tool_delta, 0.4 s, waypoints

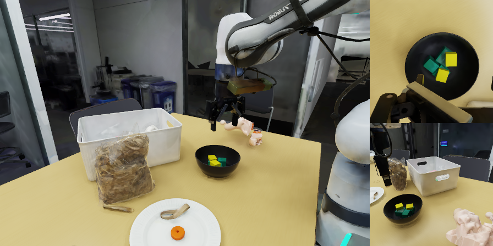R 134 259 643, 0 100 2, -88 1 -47, 88. Camera 451, 0 35 94, 100 0 0

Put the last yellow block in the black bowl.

R499503501499501500501
